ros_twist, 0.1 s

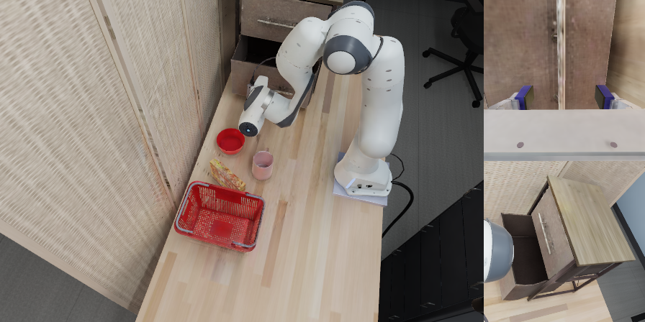R 426 -218 150, 2 -94 -34, 1 34 -94, 79. Camera 252 772 1226, 13 -51 -85, -97 -26 0

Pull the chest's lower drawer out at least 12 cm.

twist: {linear: {x: 0.001, y: 0.030, z: 0.133}, angular: {x: 0.00, y: 0.00, z: 0.00}}
gripper: {position: 0.080}
